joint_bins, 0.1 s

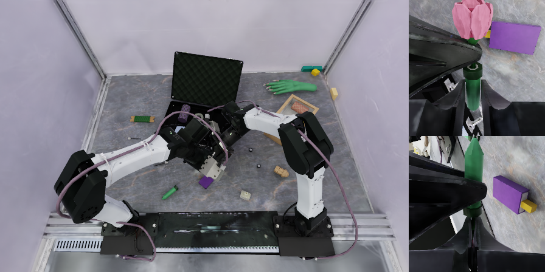R joints 33 118 79 -47 -62 -1, 209 10 91, -45 76 -47, 33 -35 -88, 4. L joints -46 88 59 -38 18 80, 221 41 90, 2 -49 -87, -76 55 -33, 17. Camera -112 15 859, 49 3 -87, 1 -100 -3

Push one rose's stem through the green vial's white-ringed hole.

128 128 128 128 128 128 0 128 128 128 128 128 128 117
